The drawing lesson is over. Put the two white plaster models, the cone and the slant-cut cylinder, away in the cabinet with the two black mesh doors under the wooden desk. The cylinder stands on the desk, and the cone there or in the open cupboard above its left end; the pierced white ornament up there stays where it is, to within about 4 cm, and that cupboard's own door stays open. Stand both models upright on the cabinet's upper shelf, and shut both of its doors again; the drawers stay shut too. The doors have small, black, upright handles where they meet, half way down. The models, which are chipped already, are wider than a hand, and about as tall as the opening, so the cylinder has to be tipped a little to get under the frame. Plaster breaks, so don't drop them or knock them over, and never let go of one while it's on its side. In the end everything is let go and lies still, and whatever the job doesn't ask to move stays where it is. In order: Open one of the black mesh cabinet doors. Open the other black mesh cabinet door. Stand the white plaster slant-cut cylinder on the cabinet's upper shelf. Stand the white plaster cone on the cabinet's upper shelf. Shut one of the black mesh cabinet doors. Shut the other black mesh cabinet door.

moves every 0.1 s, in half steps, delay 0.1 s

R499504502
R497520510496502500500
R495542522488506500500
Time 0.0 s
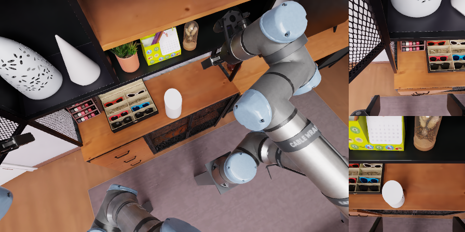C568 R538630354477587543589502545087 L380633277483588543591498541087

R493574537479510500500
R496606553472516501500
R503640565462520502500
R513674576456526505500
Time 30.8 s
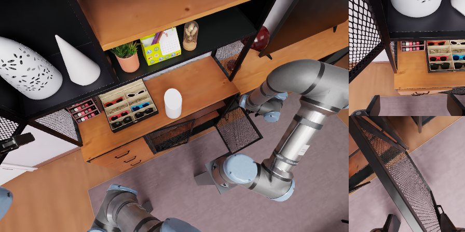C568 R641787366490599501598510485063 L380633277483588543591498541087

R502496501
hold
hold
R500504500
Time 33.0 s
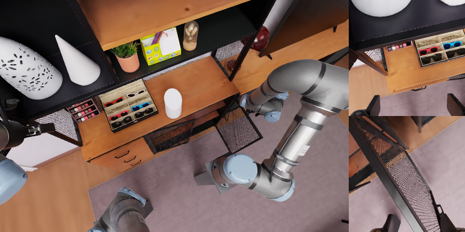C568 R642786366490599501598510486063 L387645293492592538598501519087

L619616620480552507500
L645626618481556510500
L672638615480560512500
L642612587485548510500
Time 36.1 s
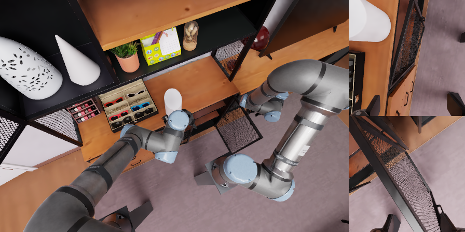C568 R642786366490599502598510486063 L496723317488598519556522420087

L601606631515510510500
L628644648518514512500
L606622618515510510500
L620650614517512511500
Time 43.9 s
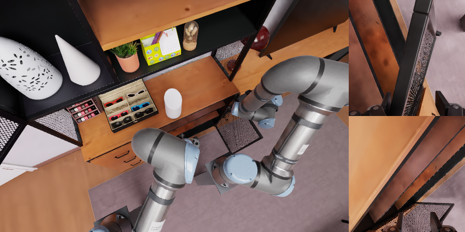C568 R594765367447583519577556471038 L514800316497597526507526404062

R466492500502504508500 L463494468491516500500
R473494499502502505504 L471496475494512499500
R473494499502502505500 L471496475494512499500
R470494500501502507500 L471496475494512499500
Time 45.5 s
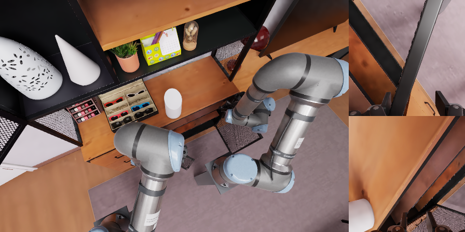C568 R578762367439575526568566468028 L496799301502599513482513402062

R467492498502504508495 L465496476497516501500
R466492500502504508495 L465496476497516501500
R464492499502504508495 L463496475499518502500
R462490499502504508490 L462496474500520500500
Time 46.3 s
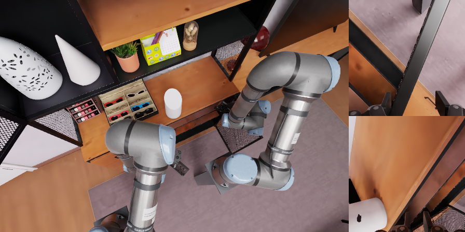C568 R570760367435570530562571467019 L487799295503599510468511406062

R467492498502504508500 L465500476500518500500
R462490498502504508500 L463500475500520500500
R460490498502504508500 L460500473500520500500
R458490497502504508500 L458500472500522500500
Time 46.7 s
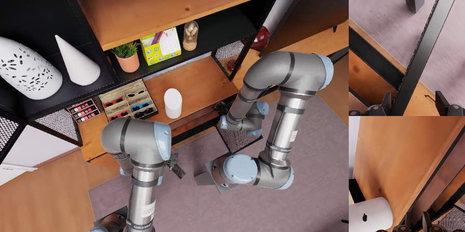C568 R566759367433568531559573466018 L483799292504599510461510408062

R462490499502504508500 L462500474500520500500
R460490498501506510500 L461500476500520500500
R460490498503506511500 L461500476500520500500
R458490497503506511500 L458500477500522500500
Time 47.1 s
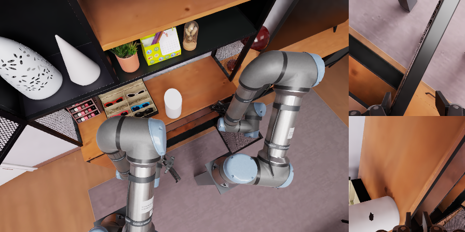C568 R561758367432565533555576466018 L479799290505599509454510412062

R458490497503506511500 L456498476500522500500
R458488497503504511500 L456498476500522500500
R462490498502504508500 L460498478500520500500
R461490497502504508491 L459500480500520500500
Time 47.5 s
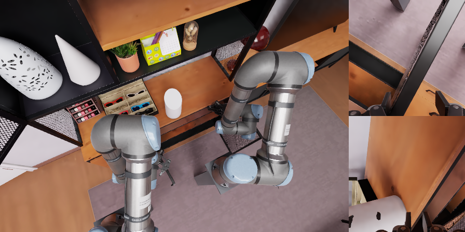C568 R557757366430562536551579465018 L473799287506599509446510416062

R460490498502504508491 L458500481500520500500
R458490497501506510491 L458500481500522500500
R457490499501506510490 L456500480500522500500
R455488498501506510500 L456500480500524500500
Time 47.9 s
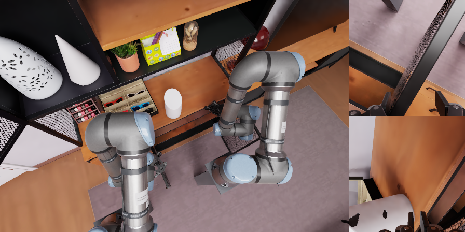C568 R552755366428559538548581465011 L468799285506599508439510421062

R462490498502504508500 L461498483500520500500
R462490499502504508495 L461496483500520500500
R460490498504504509500 L460494482500520500500
R457490499503506511500 L458494481500520500500
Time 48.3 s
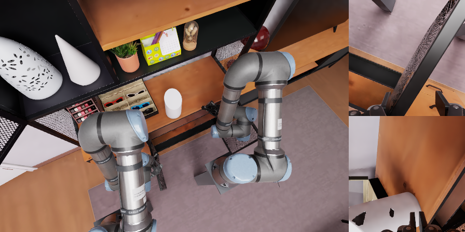C568 R547754366427556540544583465008 L463799283507599507432510427062

R454488500503506511492 L458492481500522500500
R454488500503506511500 L458492481500522500500
R464490499502504508500 L468494487500516500500
R470492500503504506495 L478486490500512500500
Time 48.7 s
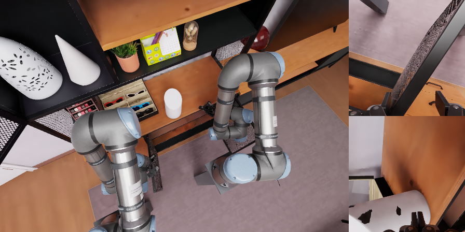C568 R542753366426552542539585465003 L458798281508599507426510433062

R475494500502504505500 L488480493500506500500
R478494499502502505500 L493474496
R479494500 L496470498
R481494501502502505500 L498470499
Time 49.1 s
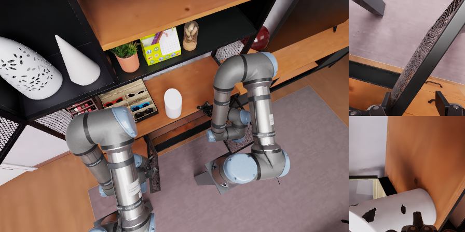C568 R539752366425550544537586465000 L456796280508599506424510436062

R483496502 L500472500
R484496500 L500474500
R486496501 L500476500
R487496499501502503500 L500478500
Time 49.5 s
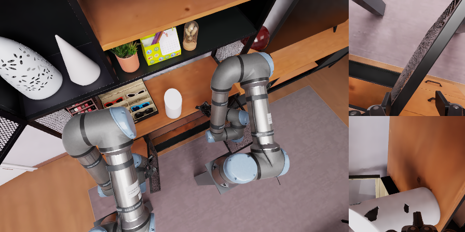C568 R537752366424548544535587465000 L456793280508599506424510436062

R488496500 L500480500
R488498500 L500482500
R490498501 L500484500
R491498500501502503500 L500486500
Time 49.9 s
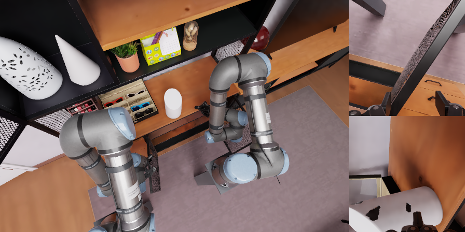C568 R535751366424548545534587465000 L456791280508599506424510436062

R493498501 L500486500
R493498501 L500488500
R493498501 L500488500
R493498501 L501488498
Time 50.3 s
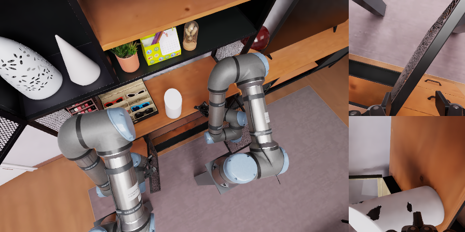C568 R534751366424547545533587464000 L456789280508599506424510436062

R493498501 L501488498
R493498501 L501490498
R495498502502500501500 L500490500
R495498502 L500490500
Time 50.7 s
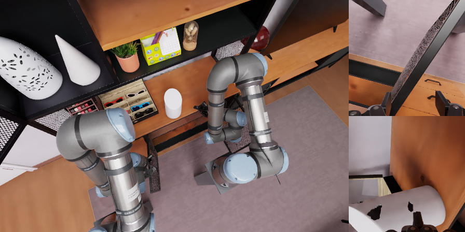C568 R534751366424547546533588464000 L456788280508599506424510436062

R495498502 L500490500
R495498502501502503500 L500490500
R493498501 L500490500
R496498500 L501490498
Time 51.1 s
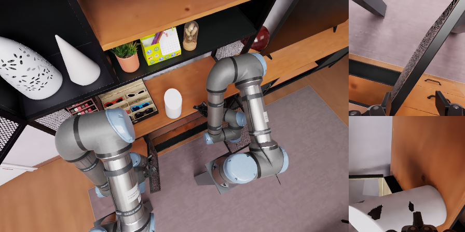C568 R533751366424546546532588465000 L456787280508599506424510436062

R496498500 L501492498
L501494498
hold
hold
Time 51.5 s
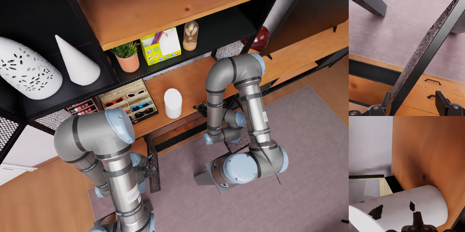C568 R533751366424546546531588464000 L456786280508599506424510436062

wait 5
L499502506502500501500
L495502522507496504500
L492504548513490509500
L491504579522484514500
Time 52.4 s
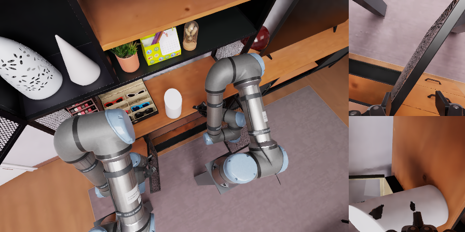C568 R532751366424546546531588465000 L456786280507599507424510436062

L492500610532476517500
L496494639542470519500
L506484663552462517500
L519472682563456514500
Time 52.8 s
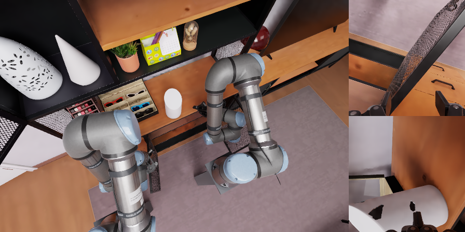C568 R532751366424546546531588465000 L455786292499598519429513431062

L535458693573450508500
L554440696581448499500
L574424689588446489500
L591410675592446478500
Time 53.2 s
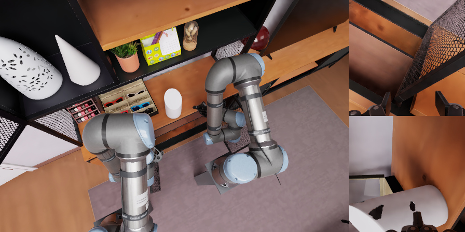C568 R532751366424546546531588465000 L458781315488588545442531424062

L606400656593448467500
L617392633593452455500
L622390606591456447500
L620392580587462441500
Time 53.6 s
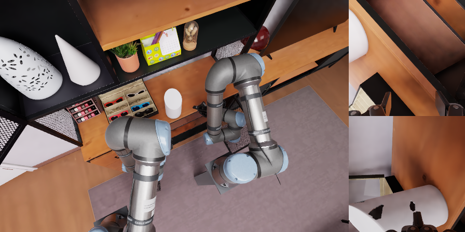C568 R532751366424546546531588465000 L470770335484567573464565433062

L615398556579468439500
L604408535572474439500
L590422520560478444500
L573438508548484454500
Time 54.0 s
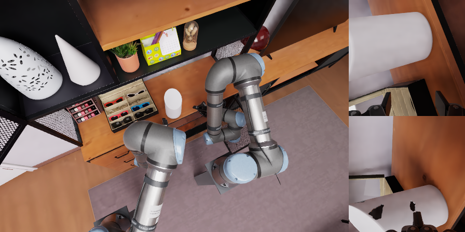C568 R532751366424546546531588465000 L484757343486542589491589456062

L552456501535490465500
L532474499522494476500
L519486499512496486500
L509494500507498492500
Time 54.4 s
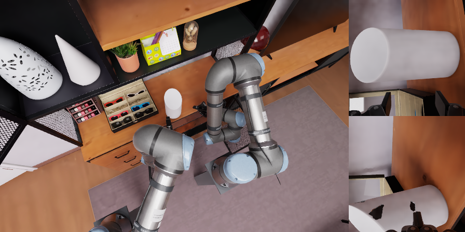C568 R532751366424546546531588465000 L491751344487529595508596472062

L504498500
hold
hold
hold
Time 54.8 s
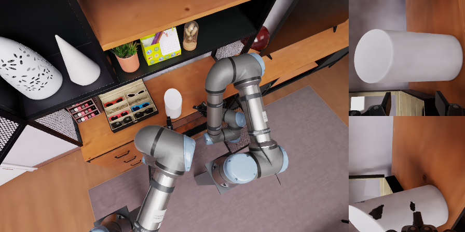C568 R532751366424546546531588465000 L492750344487528595511596474062

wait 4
R492502510501498503500 L493502508502500501494
R483502518504498505500 L490502515504500502494
R475504525505496507500 L485504524506500501494
R470504529504496509500 L480504528508500502490
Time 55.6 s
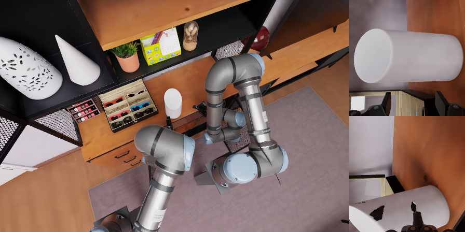C568 R532751367423545547531589465000 L492751345487527595511596474060

R467506532504494509500 L479504530508500502500
R472506526502496508500 L482502524506500501500
R471506528502496508500 L482502524508500502493
R469506527504496509500 L483502527508500502500
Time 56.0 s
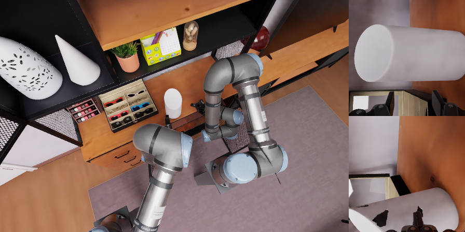C568 R528751370421541546528590468000 L490751348487524596510597477053

R469506527504494509500 L483502527508500502500
R469506527504494509500 L483504527508500502500
R470506525504494509500 L483504527508500502500
R473506524504496509500 L484502525508500502500
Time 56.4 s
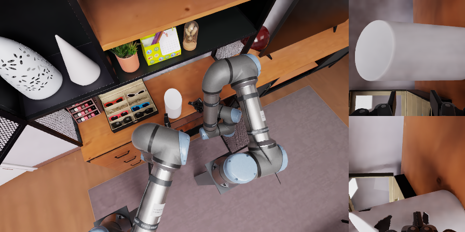C568 R525751374419537545525592470000 L488751351486520597509598481049

R478506520503496506500 L486502522506500501500
R479506518503496506500 L488502518506500501495
R480504516502496505500 L490502518504500500495
R481504514 L490502518504500500495
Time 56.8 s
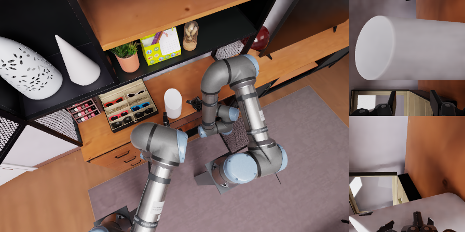C568 R522752377417533544523593472000 L486752354486518597509598484049

R483504514502498505500 L491502516
R484504512 L491502516504500500500
R485504510 L492500514
R486504508501498503500 L493500512
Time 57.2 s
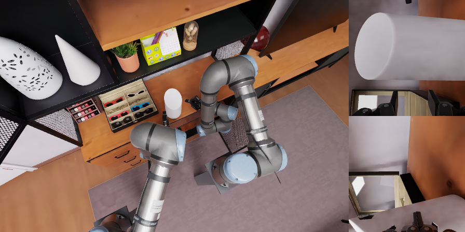C568 R520752378416531544521594473000 L485752355486516598509599485044

R488504509 L494500511
R491504509501498503500 L494500511502500501500
R492506507 L495502509
R492504507 L495502509
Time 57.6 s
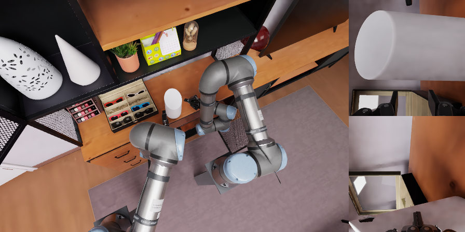C568 R518752380415530544520594474000 L484752357486515598509599486044

R491504504 L496502507502500501500
R491504504501498503500 L496500507
R493504505 L496500507
R493504505 L496500507
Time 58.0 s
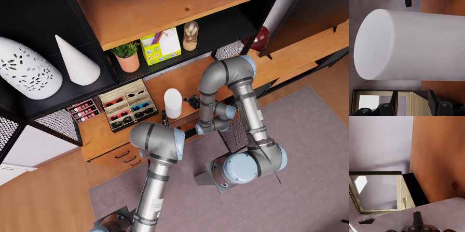C568 R517752380415529543519595474000 L484752358486514598509599487044

R494504503 L496500507502500501500
R494504503 L496500507
R494504503 L496500507
R494504503 L496500507
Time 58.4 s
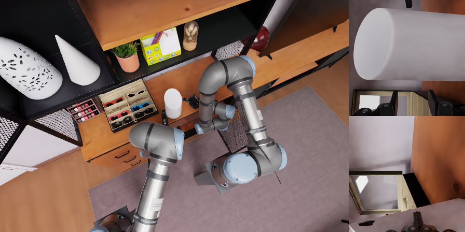C568 R516752381414529543519595475000 L484752358486514598508599487044

R494504503501500503500 L496500507502500501500
R494504503 L497500505
R495504504 L497500505
R496504503
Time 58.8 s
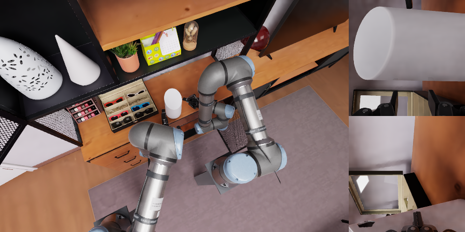C568 R516752382414528543518595475000 L483752359486513598508599488044

hold
hold
hold
hold
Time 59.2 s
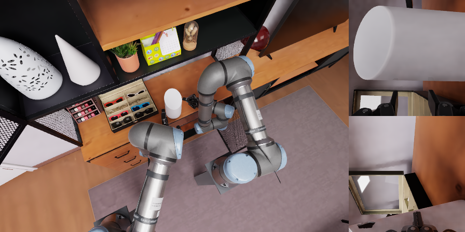C568 R515752382414527543518595475000 L483752359486513598508599488044

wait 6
R496498498 L502500501
R494498499 L503500504
R491498500 L503500506
R489500499 L504500509
R489500499 L503500511
R489500499 L503500511
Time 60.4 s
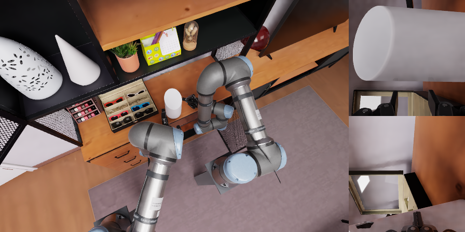C568 R514753382414527543518595475000 L483752360486513598508599488044

R490500497 L504500509
R492500498 L504500509
R492500498 L502500508
R492500498 L502500508
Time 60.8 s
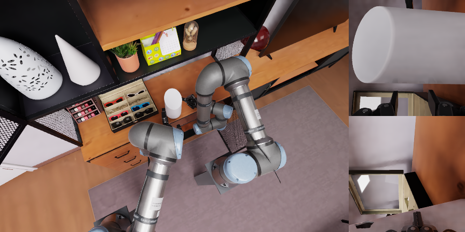C568 R513753382414527543518595475000 L484752361486513598508599488044

R494500499 L503500506
R495500497 L504500505
R495500497 L504500505
R494500494 L506500506
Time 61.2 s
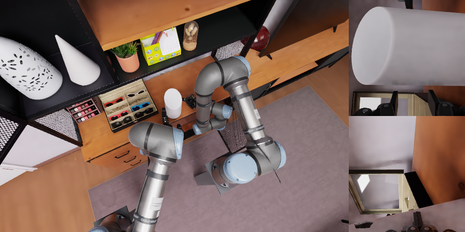C568 R512753382414527543518595475000 L484752362486513598508599488044

R494500494 L506500506
R494500494 L508500507
R494500494 L507500504
R496500495 L505500503
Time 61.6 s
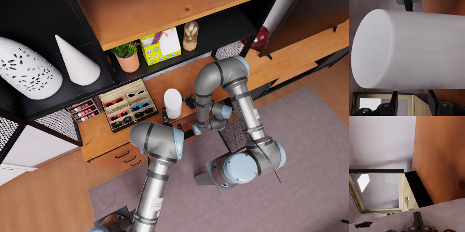C568 R512752381414527543518595475000 L484752363486513598508599488044

R497500496 L504500502
L504500502
L504500502
L504500502
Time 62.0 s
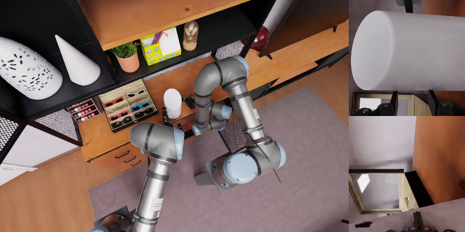C568 R511752381414527544518595475000 L485752363486513598508599488044

L504500502
L504500500
L504500500
R497500496 L506500501
R496500495 L507500504
R496500495 L507500504
R496500495 L507500504
R498486492 L509486500
R501472489 L513472498
R501472489 L513472498
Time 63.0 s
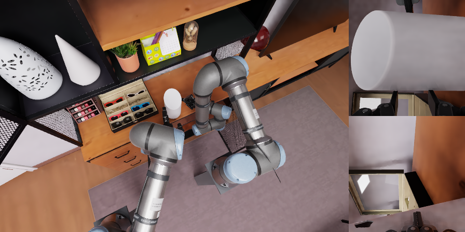C568 R511752381414527544518595475000 L484752363485513598508599488044

R500474491 L513474498
R499482493 L512482500
R498488495 L511488501
R496492495 L509492500
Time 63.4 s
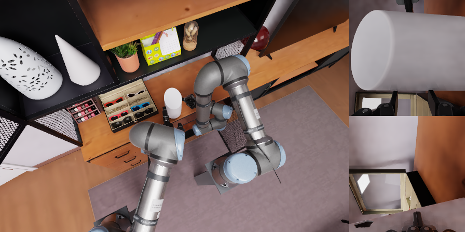C568 R512750381415528544518595475000 L485750362485513598508599488044

R496494495 L509494500
R496496495 L508494502
R496496495 L508496502
R505494487498496499500 L517492494
R512490479496496498500 L524490486496502498500
R521488470495496497500 L533486477
R526486466492498498500 L538484473495502497500
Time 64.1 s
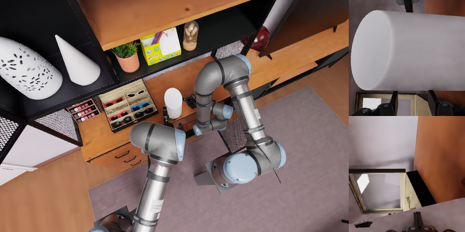C568 R513749380415528544518595474000 L486749362485513598508599488044

R527486463492498498500 L540484469493502496500
R530486462492498498500 L541484468493502496500
R530486462492498498500 L541484468493502496500
R530486462492498498500 L541484468493502496500
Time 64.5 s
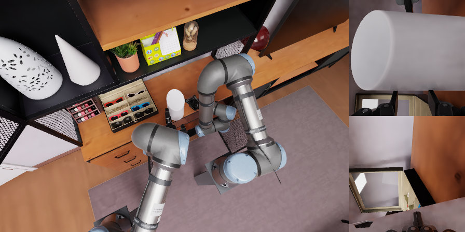C568 R516748376415531543520594471000 L490748358485516598509598485044

R530486462492498498500 L541484468493502496500
R530488462492498498500 L541486468493502496500
R531488460492498498500 L541486468493502496500
R531490460492498498500 L541488468491502495500
